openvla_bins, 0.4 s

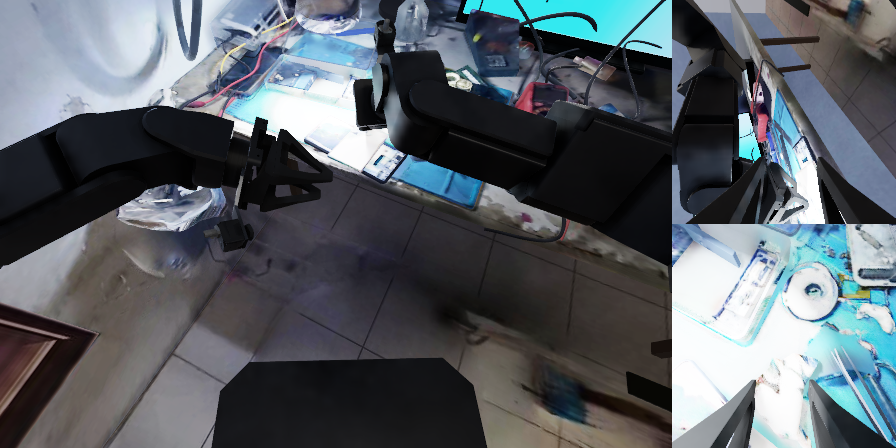R 70 -189 522, -9 -10 99, 99 -12 8, 39. L -24 -51 378, 92 19 34, -39 43 81, 40. Base. Camera 374, 0 -51 -86

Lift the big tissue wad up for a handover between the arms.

124 128 129 129 105 92 98 128 128 128 128 128 128 101 128 128 128
